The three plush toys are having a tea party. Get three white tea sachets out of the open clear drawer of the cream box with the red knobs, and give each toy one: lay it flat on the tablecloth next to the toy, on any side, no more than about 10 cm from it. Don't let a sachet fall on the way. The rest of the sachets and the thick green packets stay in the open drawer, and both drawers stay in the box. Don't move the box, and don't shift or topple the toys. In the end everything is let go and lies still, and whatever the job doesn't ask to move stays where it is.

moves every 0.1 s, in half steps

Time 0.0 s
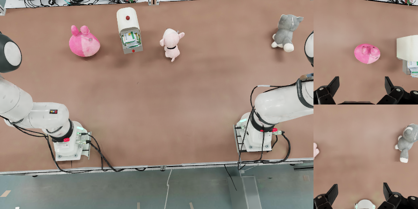C569 R637664452500600494600501506088e638619341 L369667458506600507599493514089e372621337

R476510497502494498460 L522518495502512504460
R454520494506488496460 L547536488504522508460
R444524494506486494460 L555542486506526510460
R435526485508482492460 L563550477507532514460
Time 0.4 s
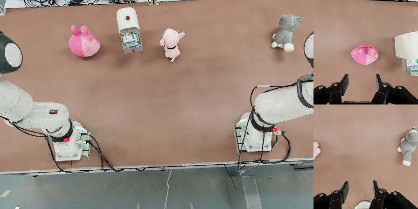C569 R632667453500600495600501510052e637619341 L374671460506600507599494508058e373621337

R435526477510480492465 L562548467509536516460
R449520476512484491472 L550540462509534516469
R449520472512482491489 L552540458509536516480
R447522472515482489500 L552542458509538516495
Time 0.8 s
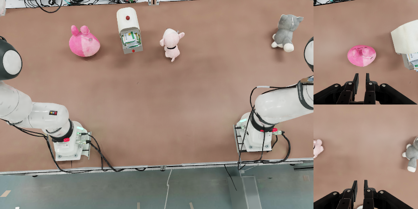C569 R620671453502600499598498520017e636619337 L386680458501600510599500490018e375620332

R455520474513484489500 L546538462509534516500
R451522476513482489500 L550542464509534516500
R447524476513482489500 L554544464511536517500
R455520478512484491500 L545538468509534516500
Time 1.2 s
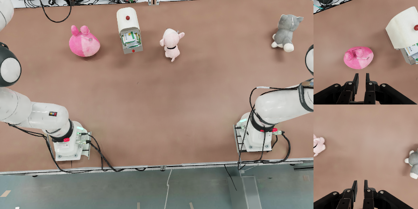C569 R611676451505600503596494528018e635618333 L395688455497599513596506474018e376619328

R451522478513482489500 L550540466509536516500
R449522478515482489500 L552542466511536517500
R457518480513484489500 L545536470509534516500
R451518480514484491500 L549538468511534517500
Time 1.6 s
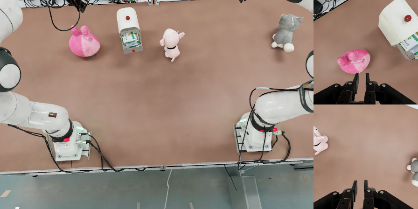C569 R601680449507599508592490537018e634618331 L405695453494598517590513459018e377619325

R449520480514484491500 L551540468511538517500
R457516482514486491500 L545534470509534514500
R453518480515484489500 L549536468509536516500
R449520480515484489500 L551538470511536517500
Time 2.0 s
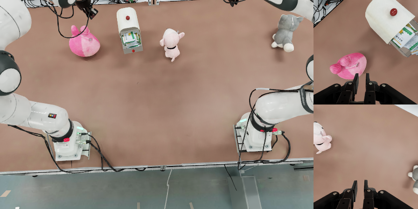C569 R592684448509599513588486545018e633618329 L414703450491597521582519446018e378619324

R455516482514486491500 L545532474511534515500
R451518482514486491500 L549536472511536515500
R449518484514484491500 L551538472509538516500
R457514484514486491500 L545532476509534516500
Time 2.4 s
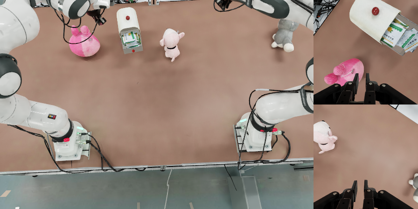C569 R583688447510598517584482551018e632618329 L422709448490596526572525435018e379619323

R451516484514486491500 L553536476509534516500
R447518486514484491500 L559542481509536516500
R452516490514486491500 L553540484509534514500
R448520490514486491500 L559546487507536514500
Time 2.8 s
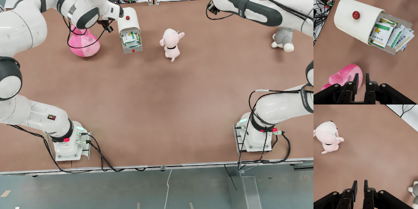C569 R574691444511597523579477558018e631618328 L431715444488594531559532426018e380619323

R444522494514484491500 L563552489507538514500
R448520496512486493500 L556546492507534512500
R442524497512486493500 L562550491507536514500
R442524499512486493500 L562548493507534514500
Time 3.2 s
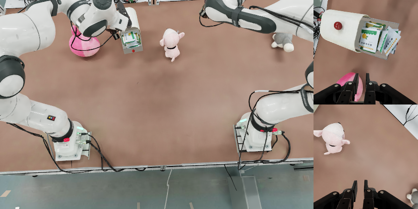C569 R565695442512595529572472563018e630619328 L441723442488592537542538418018e383620326

R444524502512486493500 L560544493507532512500
R460516502508490494500 L544532496506524508500
R468512505508492494500 L536526498506520506500
R472508507508494496500 L530522499506516506500
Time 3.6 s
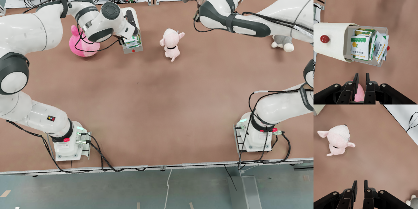C569 R558698441512594532567468567018e628619330 L448729440489591540530541414018e384620330

R472508507508494496500 L530520497506516506500
R472508505508496496500 L530518497506514506500
R476506505508496496500 L526516497504512506500
R480504505508496496500 L524514499504510504500
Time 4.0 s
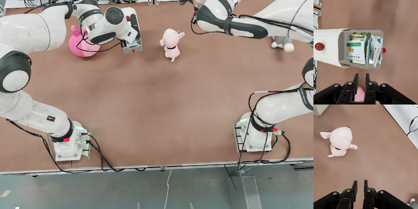C569 R555699441512593534564466569018e628619331 L451731439490590542523543413018e385621332

R482502505506496496500 L522512501504508504500
R482502505506498498500 L522512501506508502500
R482502507506498498500 L524512501506508502500
R484502507506498498500 L520508503504506502500
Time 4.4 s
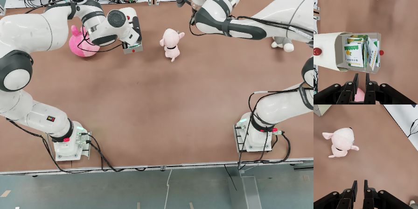C569 R553700441512593535563466570018e627619332 L453733439490590543519544412018e386621333

R490500508506500498500 L514506503
R492498508506500498500 L510502504
R494496508506502498500 L508498506
R494496508506502498500 L508498506
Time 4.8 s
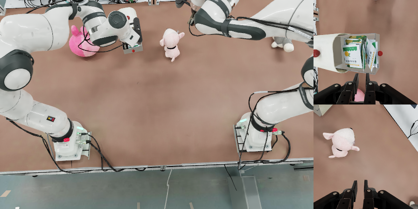C569 R552701441512593536562465570018e627619332 L454734439490590543517544412018e386621333

R496496508506502498500 L508498504
R494496506 L508498504
R496498506 L506500504
R498498504 L504500506
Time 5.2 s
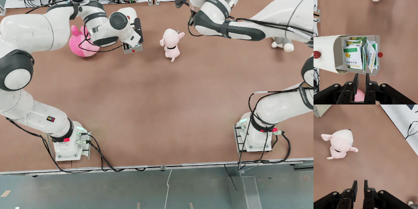C569 R552700441513592538562463569018e627619332 L455734439490589544517545412018e387622333

R498498504 L500500506
L498500504
hold
hold
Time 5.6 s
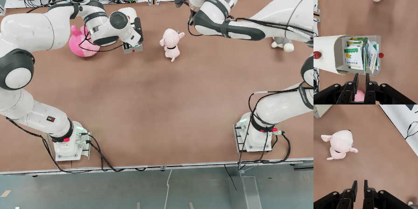C569 R551700442513592538563463569018e627619332 L455734439490589544517545412018e387622334

hold
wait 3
L504516508
L509536518500498500500
L511546525
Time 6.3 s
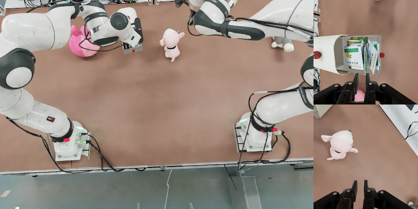C569 R551700442513592538563463569018e627619333 L455735440489589545517546413018e387622336

L513554527
L511550525
L509544524
L507528516
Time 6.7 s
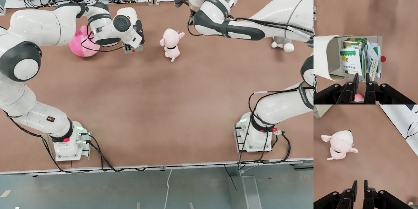C569 R551700442513592538563463569018e627619333 L455743443489589544517545412018e389624342

L508512510
L508502504
L506496502
L506496500
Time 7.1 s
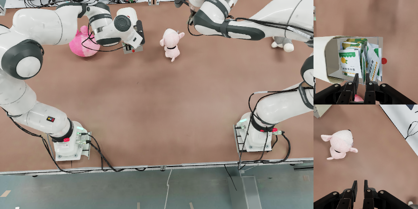C569 R552700442513592538563463569018e627619333 L455744444489589544518545412018e390625344

L504498500
hold
hold
L500500498502500500482
